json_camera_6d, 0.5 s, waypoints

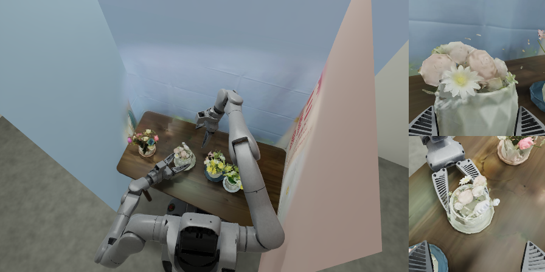R -23 7 1366, -39 57 72, -28 -82 49, 119. L -134 142 1472, 70 -42 58, 69 62 -37, 102. Camera 1384, 2 -52 -85
{"right": {"position": [-0.023, 0.007, 1.366], "rotation": [-0.877, 0.015, -0.480, -0.285, -0.821, 0.495], "gripper": 0.119}, "left": {"position": [-0.134, 0.142, 1.472], "rotation": [0.206, -0.656, -0.726, 0.688, 0.624, -0.370], "gripper": 0.102}}

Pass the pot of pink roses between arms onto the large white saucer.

{"right": {"position": [-0.023, 0.007, 1.366], "rotation": [-0.877, 0.015, -0.480, -0.284, -0.821, 0.495], "gripper": 0.120}, "left": {"position": [-0.133, 0.145, 1.476], "rotation": [0.206, -0.653, -0.729, 0.687, 0.627, -0.368], "gripper": 0.097}}
